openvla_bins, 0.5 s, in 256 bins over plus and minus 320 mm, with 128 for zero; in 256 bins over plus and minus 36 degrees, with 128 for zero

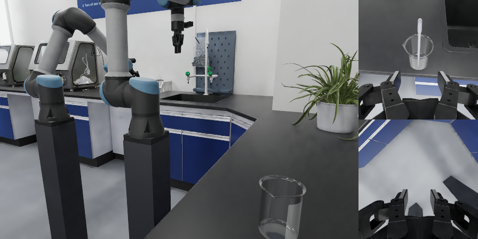R -8 -409 1426, 1 97 23, 37 21 -91, 35. L -356 -312 1923, 28 59 76, 91 9 -40, 55. Camera 310, -1 -97 -23

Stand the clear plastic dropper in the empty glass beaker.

128 128 128 128 128 128 106 128 128 128 128 128 128 165
